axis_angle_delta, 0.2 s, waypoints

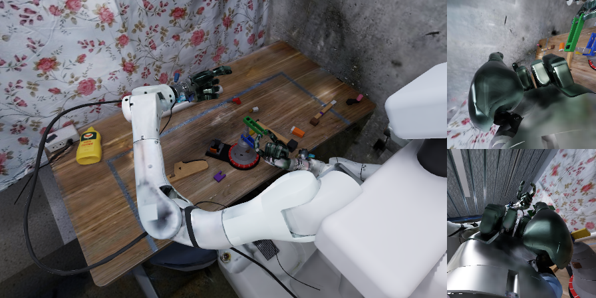R 362 -3 236, 86 1 51, 3 -100 -4, 21, tips 43 -140 242, 43 -172 242, 37 -138 147, 59 -137 142, 72 -143 123. L 506 47 446, -47 -86 22, 45 -45 -77, 34, tips -34 149 231, -32 193 230, -9 153 138, 12 156 132, 27 165 118. Camera -57 482 1002, 47 -35 -81, -59 -80 0

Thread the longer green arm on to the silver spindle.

right position: 0.0 0.1 -0.1; rotation: -0.95 -0.11 -0.29 0.2; gripper: 0.0; thumb: 0.0 0.0 0.0; index: 0.0 0.0 0.0
left position: 0.0 0.0 0.0; rotation: -0.27 -0.69 -0.68 0.3; gripper: 3.6; thumb: 0.0 0.1 0.0; index: 0.0 -0.1 0.0; ring: 0.0 0.0 0.0
